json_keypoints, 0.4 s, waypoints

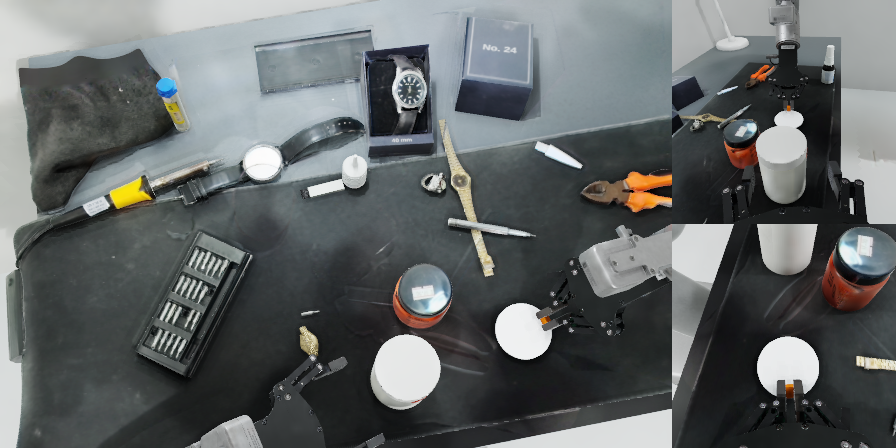R 257 -222 29, -14 69 -71, 98 21 1, 7. L 198 16 116, 26 -93 -25, -96 -27 0, 71. Camera 137 41 817, 32 -6 -94, -19 -98 0
{"right": {"points": [274.0, -305.4, 113.7, 243.7, -225.2, 28.6, 269.9, -219.6, 28.8]}, "left": {"points": [166.7, 127.5, 145.0, 154.5, 3.3, 115.5, 241.7, 27.7, 115.5]}}

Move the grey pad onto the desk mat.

{"right": {"points": [273.2, -304.6, 105.2, 231.7, -226.7, 20.3, 280.2, -216.4, 20.5]}, "left": {"points": [166.9, 127.6, 145.2, 154.7, 3.4, 115.7, 242.0, 27.9, 115.7]}}
